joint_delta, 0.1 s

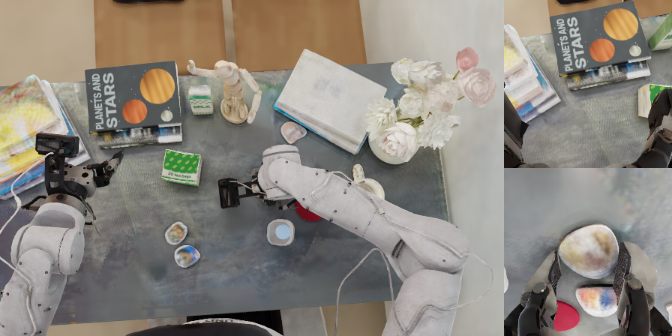R joints -30 -55 8 -88 -43 -35 66, 376 -116 12, 0 14 -99, 100 5 1, 54. L joints 87 -57 -81 -128 63 16 -57, 461 244 234, 82 -12 -56, -16 -99 -3, 120. Camera 252 -68 1183, 15 -2 -99, -8 -100 1

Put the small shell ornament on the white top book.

R504508503485512502514495
